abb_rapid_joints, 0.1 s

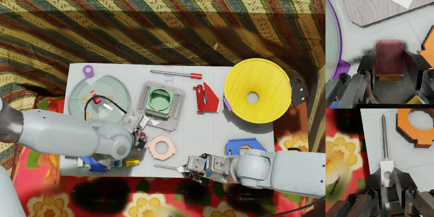R joints 7 42 -100 103 46 -7 -5, 283 -61 13, 5 57 -82, 100 -9 0, 18. L joints -16 -56 102 -104 -117 11 -39, 380 92 14, 26 -15 -95, -48 -88 0, 36. Camera 117 -5 1316, 27 2 -96, 7 -100 0
T_ROB_R: MoveAbsJ [6.9,42.4,-100.5,103.4,46.4,-7.1,-4.7], vmax, fine, tool0;
T_ROB_R: g_MoveTo 17.7;
T_ROB_L: MoveAbsJ [-16.0,-56.3,101.6,-104.1,-116.5,10.9,-39.0], vmax, fine, tool0;
T_ROB_L: g_MoveTo 35.6;

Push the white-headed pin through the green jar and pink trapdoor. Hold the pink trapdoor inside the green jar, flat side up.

T_ROB_R: MoveAbsJ [8.3,41.3,-100.4,105.3,46.6,-8.1,-5.1], vmax, fine, tool0;
T_ROB_R: g_MoveTo 2.1;
T_ROB_L: MoveAbsJ [-17.3,-55.7,101.4,-105.6,-117.2,11.5,-39.6], vmax, fine, tool0;
T_ROB_L: g_MoveTo 20.4;
